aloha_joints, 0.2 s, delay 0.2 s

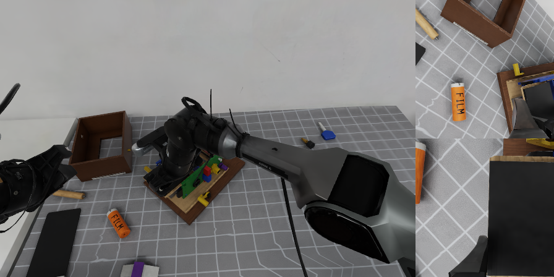R joints 53 133 -119 5 63 3, 311 139 102, 8 27 -96, 75 -65 -12, 84. L joints -1 48 -45 -1 53 -44, 224 298 263, 64 -5 -77, 49 -74 46, 23. Camera 11 38 597, 66 2 -75, 0 -100 -3
[-0.011, 0.844, -0.783, -0.025, 0.930, -0.763, 0.23, 0.924, 2.325, -2.073, 0.085, 1.100, 0.056, 0.84]

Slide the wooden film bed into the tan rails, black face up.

[-0.011, 0.844, -0.783, -0.025, 0.930, -0.763, 0.22, 0.902, 2.318, -2.056, 0.089, 1.087, 0.034, 0.43]
